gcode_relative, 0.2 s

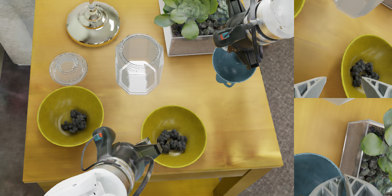R 614 -55 165, 39 19 -90, 86 28 42, 5. L 392 146 94, 58 -28 -76, 21 -86 47, 41. Camera 144 178 835, 44 -7 -89, -4 -100 6

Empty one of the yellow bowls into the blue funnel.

T1 G91 G1 X-0.6 Y11.0 Z18.4 A5.6 B1.3 C-5.3 S0.0
T2 G91 G1 X-0.1 Y1.1 Z0.3 A0.5 B0.1 C-0.2 S40.3
